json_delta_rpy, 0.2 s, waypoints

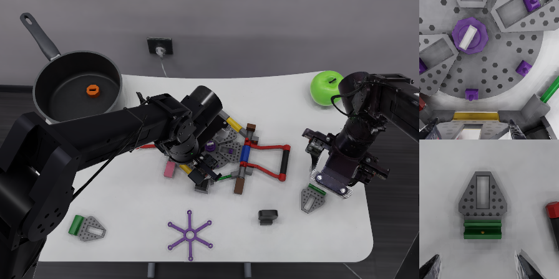R 304 -271 63, -22 14 -96, 53 85 1, 59. L 338 16 35, 8 -10 -99, -69 -72 2, 51. Camera 19 -13 841, 42 -2 -91, 0 -100 2

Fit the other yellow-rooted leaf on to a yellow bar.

{"right": {"position": {"x": 0.2, "y": 0.0, "z": 0.1}}, "left": {"position": {"x": -2.6, "y": 2.6, "z": -3.0}, "rotation": {"roll": 7.6, "pitch": 7.1, "yaw": 0.1}, "grip": 0.12}}
